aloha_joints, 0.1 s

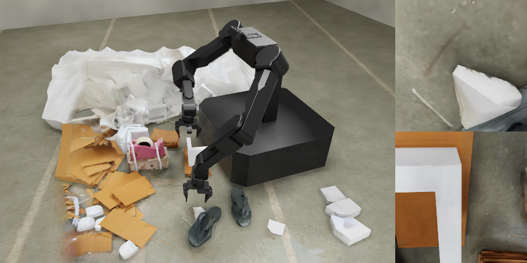R joints -49 20 91 -93 -48 -4 77, 338 -12 202, 6 2 -100, 96 -26 5, 93. L joints 55 -38 -108 59 8 -33 -18, 415 342 78, 16 9 -98, -96 26 -13, 89. Camera 810 1493 1309, -27 -78 -56, -94 33 0
[0.956, -0.656, -1.889, 1.031, 0.148, -0.578, -0.319, 0.89, -0.856, 0.342, 1.582, -1.616, -0.841, -0.062, 1.338, 0.93]

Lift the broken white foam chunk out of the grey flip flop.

[0.991, -0.676, -1.937, 1.094, -0.013, -0.604, -0.241, 0.90, -0.856, 0.342, 1.582, -1.616, -0.841, -0.062, 1.338, 0.94]
